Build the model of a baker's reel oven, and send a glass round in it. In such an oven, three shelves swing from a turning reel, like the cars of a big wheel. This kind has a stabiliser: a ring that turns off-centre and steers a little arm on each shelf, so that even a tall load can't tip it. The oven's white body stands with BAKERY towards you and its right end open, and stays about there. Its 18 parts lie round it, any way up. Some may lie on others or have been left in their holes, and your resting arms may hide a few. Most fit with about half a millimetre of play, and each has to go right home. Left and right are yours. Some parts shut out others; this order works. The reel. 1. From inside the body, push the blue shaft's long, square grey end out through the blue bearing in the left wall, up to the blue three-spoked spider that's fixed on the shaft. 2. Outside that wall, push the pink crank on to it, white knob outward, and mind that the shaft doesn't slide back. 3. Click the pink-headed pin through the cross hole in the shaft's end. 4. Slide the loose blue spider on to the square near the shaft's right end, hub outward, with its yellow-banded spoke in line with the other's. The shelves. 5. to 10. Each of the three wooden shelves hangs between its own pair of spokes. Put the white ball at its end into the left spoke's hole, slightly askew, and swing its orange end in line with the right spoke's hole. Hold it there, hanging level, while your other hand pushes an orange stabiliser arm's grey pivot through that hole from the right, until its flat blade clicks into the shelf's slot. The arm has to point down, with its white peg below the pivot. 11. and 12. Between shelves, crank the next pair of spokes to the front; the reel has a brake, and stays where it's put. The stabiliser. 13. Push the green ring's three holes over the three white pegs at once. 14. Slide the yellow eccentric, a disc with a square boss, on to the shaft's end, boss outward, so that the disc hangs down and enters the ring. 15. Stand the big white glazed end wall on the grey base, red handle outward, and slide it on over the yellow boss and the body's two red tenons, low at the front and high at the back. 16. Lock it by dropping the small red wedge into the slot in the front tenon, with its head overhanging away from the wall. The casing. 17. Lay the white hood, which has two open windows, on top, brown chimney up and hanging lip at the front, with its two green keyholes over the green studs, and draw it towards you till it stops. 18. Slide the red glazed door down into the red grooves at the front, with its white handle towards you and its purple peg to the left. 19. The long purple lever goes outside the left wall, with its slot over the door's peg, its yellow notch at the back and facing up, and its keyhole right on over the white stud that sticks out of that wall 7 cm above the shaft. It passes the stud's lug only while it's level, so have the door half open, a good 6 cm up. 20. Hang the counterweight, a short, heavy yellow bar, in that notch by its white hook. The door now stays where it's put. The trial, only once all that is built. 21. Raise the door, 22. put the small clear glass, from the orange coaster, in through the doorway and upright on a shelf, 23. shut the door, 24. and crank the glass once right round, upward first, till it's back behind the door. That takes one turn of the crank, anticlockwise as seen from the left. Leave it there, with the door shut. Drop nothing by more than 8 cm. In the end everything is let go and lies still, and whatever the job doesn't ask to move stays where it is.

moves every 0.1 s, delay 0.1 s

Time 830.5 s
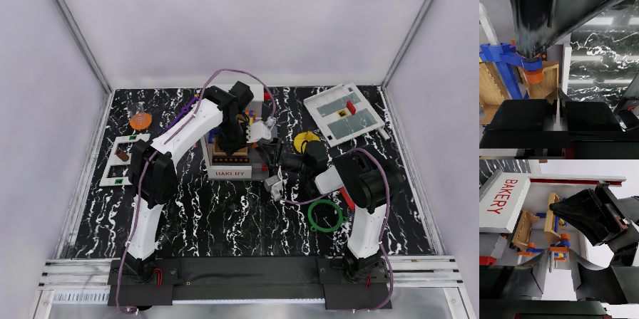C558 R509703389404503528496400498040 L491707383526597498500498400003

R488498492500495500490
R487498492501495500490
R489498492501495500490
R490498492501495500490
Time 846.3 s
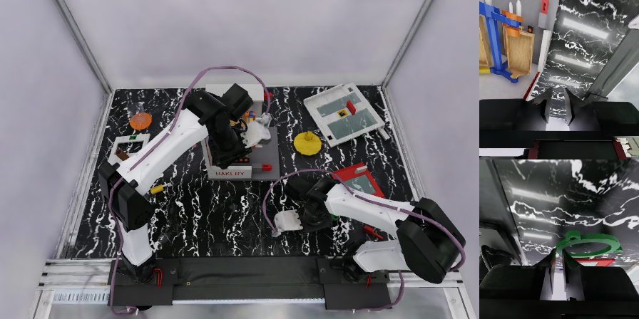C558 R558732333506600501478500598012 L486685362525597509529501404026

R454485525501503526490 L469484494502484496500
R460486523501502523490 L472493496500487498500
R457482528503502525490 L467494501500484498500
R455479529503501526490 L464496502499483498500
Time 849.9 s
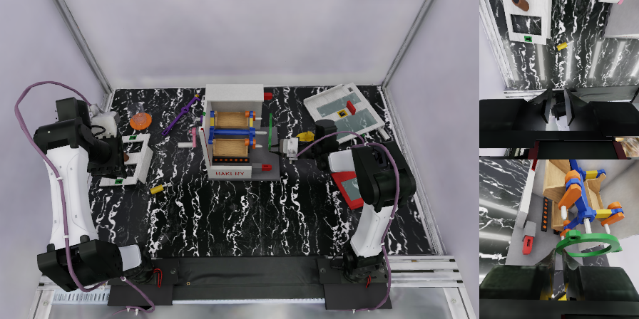C558 R522719395406525522505444583012 L416680351510593536599488502026

R492495493503493506490
R492497492501494505490
R490497492500494504490
R488496491500495504490
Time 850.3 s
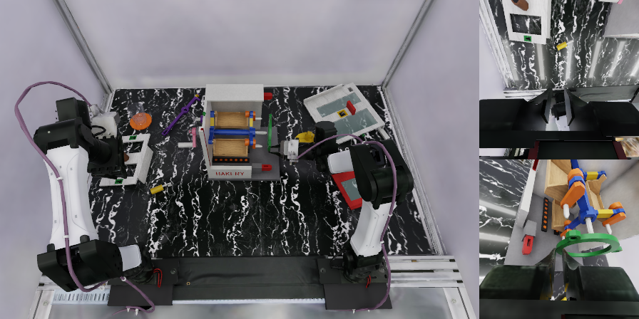C558 R522720395405523521505443582012 L416680351511593536599488502026

R486495492500495503490
R487495492499495503490
R487495493500495503490
R488494494500495503490
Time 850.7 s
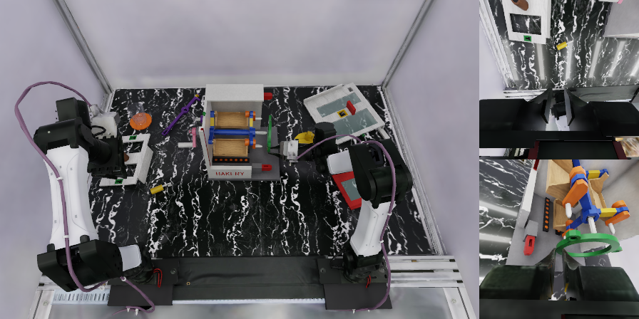C558 R522721395405523521505444583012 L416680351511593536599488502026

R489494494501496503490
R490493495501496503490
R490492495502496503490
R491493495501496502490
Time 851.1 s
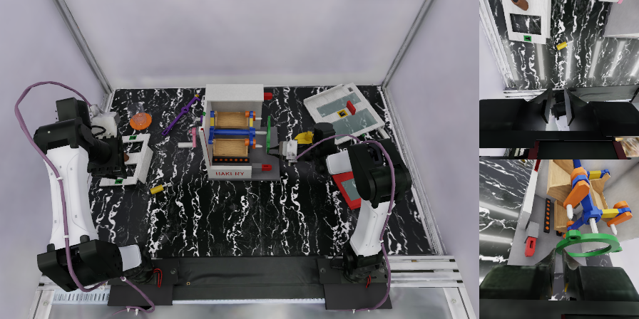C558 R521721394405523520505445583012 L416680351511593536599488502026

R494494496501497502490
R497496497501497502490
R498496498
R499498499
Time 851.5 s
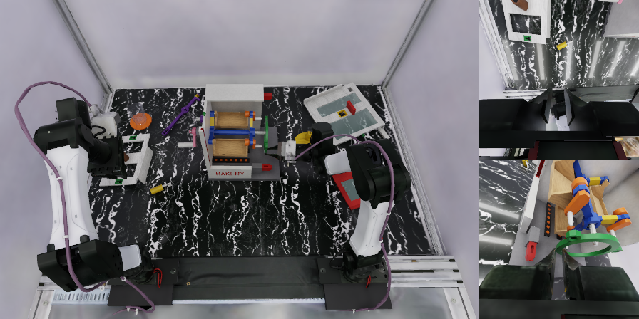C558 R519720393404521518504444583012 L416680351511593536599488502026

hold
hold
hold
hold
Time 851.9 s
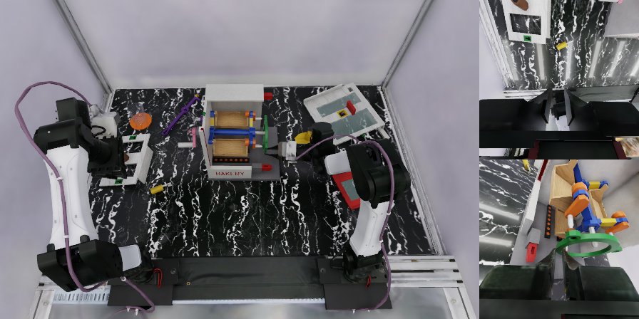C558 R519719393404520517503444583012 L416680351511593536599488502026

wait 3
R499499502502501499490
R497498503504501499490
R496498503504501499490
R495499503503501499490
R494500503
R494500503
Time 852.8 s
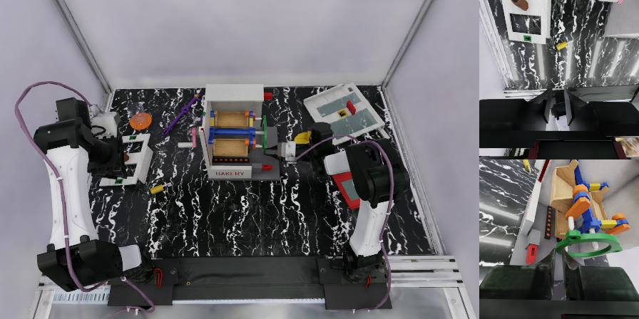C558 R518719393403520516502443582012 L416680351511593536599488502026

R493500504
R493499505501502499490
R492499505
R492499505
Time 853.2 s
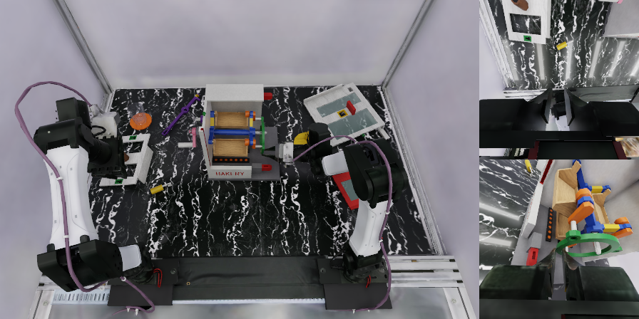C558 R516719392403520515501443582012 L416680351511593536599488502026

R494499505
R495498505
R497499505
R498499505
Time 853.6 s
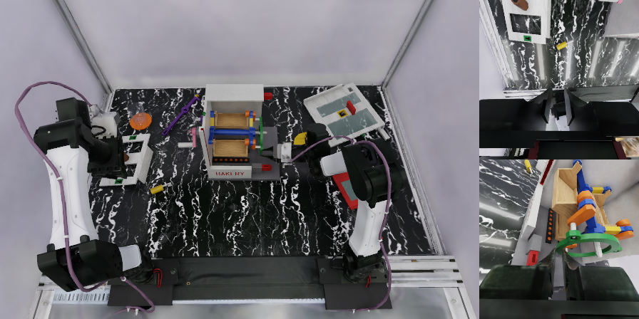C558 R515719392403520516502443582012 L416680351511593536599488502026

R498499505
R498499505
R498499505
R499499504
R500499504
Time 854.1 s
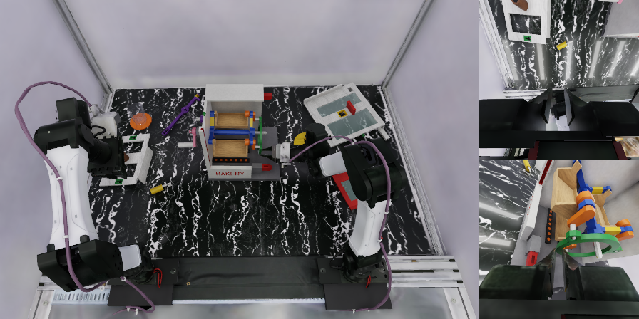C558 R514719392404520517502443582012 L416680351511593536599488502026

R501499503
R501499502
hold
hold
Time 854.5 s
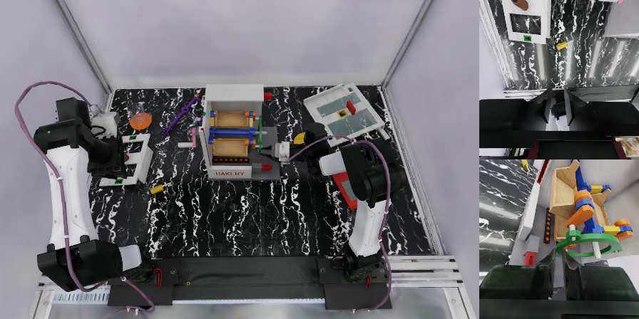C558 R514719393404521518503442582012 L416680351511593536599488502026

R497498498501498500490
R494497497501497501490
R494497497501497501490
R492497495501496501490
R490497495501496501490
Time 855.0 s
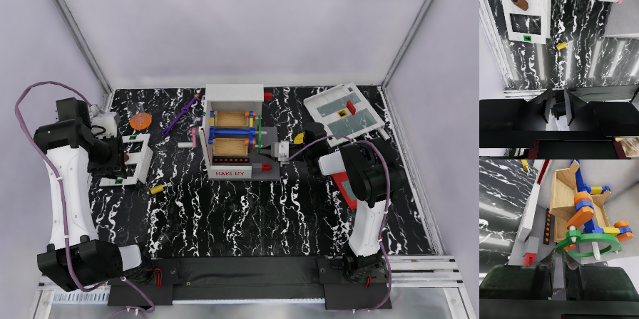C558 R513719393404520517502442582012 L416680351511593536599488502026

R491497495501497501490
R490497496501497501490
R490497497
R491497498
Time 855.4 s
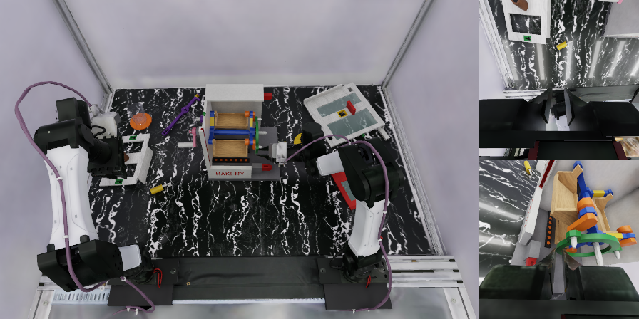C558 R511719392403520515501443582012 L416680351511593536599488502026

R493497498
R493497497
R494497497502497501490
R494497497502497501490
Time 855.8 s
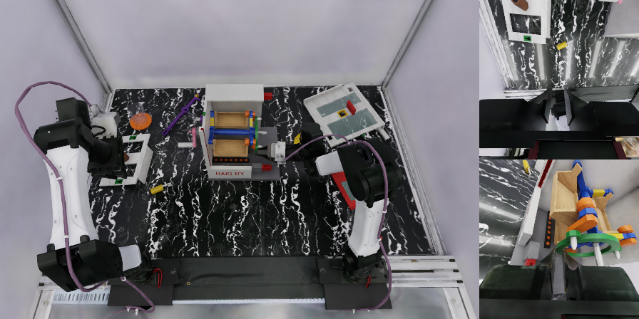C558 R511719393403521516501443582012 L416680351511593536599488502026

R494497497502497501490
R494497496502497501490
R494497496502497501490
R494497496502497501490
R495497497502497501490
R495497497
R495497497
R495496497
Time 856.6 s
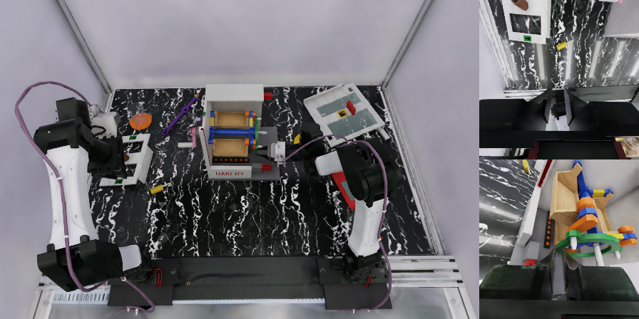C558 R511719393403520516501442582012 L416680351511593536599488502026

R496496497
R496496497
R496497497
R496497497
R496497497
R496497497
R496497497
R496497497
R496497497
R498498499500499500490
R500500501500500500490
R500500500500500500524
R500500500500500500524
R500500500500500500522
R510504505498504499500
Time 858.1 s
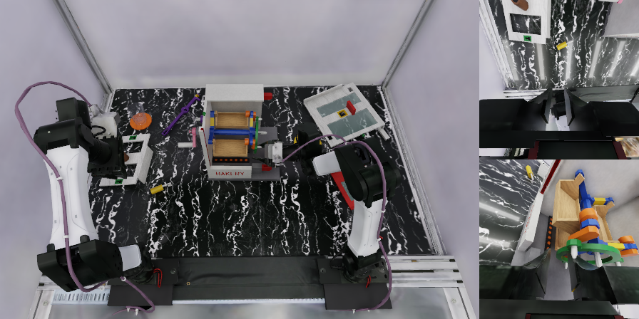C558 R507718391403519512499441581034 L416680351511593536599488502026

R514506507498505499500
R514506507498505499500
R512506505498504499500
R511506504498504499500
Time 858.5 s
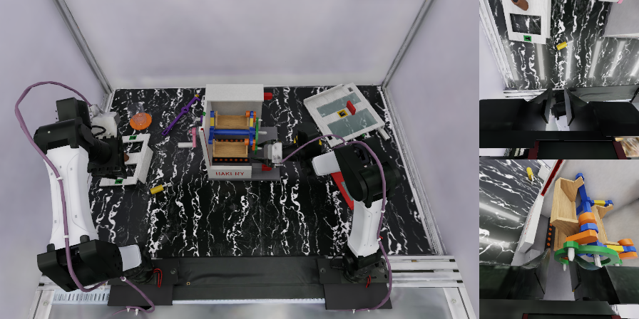C558 R507718391403519513499440580035 L416680351511593536599488502026

R507506502498503499500
R504506499498502499500
R502506498498501499500
R502506498
